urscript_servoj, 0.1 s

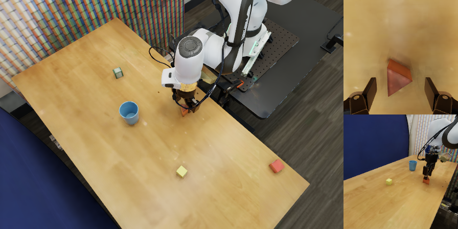R joints 1 15 6 -153 -5 168 13, 406 57 47, 0 0 -100, -3 -100 0, 69. Camera 763 373 892, -30 -34 -89, -74 67 0
servoj([0.0184, 0.2538, 0.1021, -2.6678, -0.0866, 2.9328, 0.2256])
rq_move(57)

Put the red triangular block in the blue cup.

servoj([0.0313, 0.2889, 0.0871, -2.6528, -0.1005, 2.9518, 0.2372])
